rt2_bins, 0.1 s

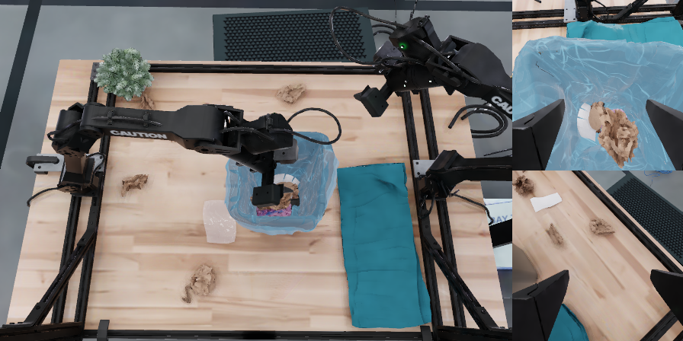R 176 -246 249, 36 45 -82, 78 -62 0, 79. L -33 -60 242, -4 -63 -77, -100 6 0, 78. Camera -298 11 1019, 32 0 -95, 1 -100 1

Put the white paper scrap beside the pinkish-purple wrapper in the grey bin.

0 128 128 128 128 128 128 1 134 134 138 126 128 133 4
